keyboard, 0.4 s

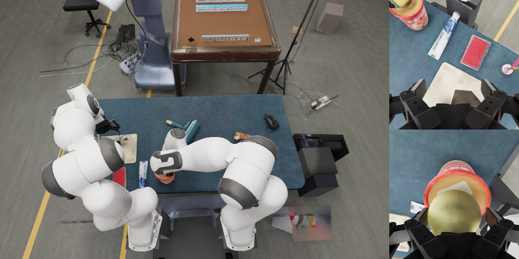R -189 1097 397, -31 94 -14, 40 0 -92, 85. L -473 991 527, 21 93 -31, -83 0 -56, 85. Camera 1238, -2 86 50, 100 2 0

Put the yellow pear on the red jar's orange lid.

R> d17 r57 w7
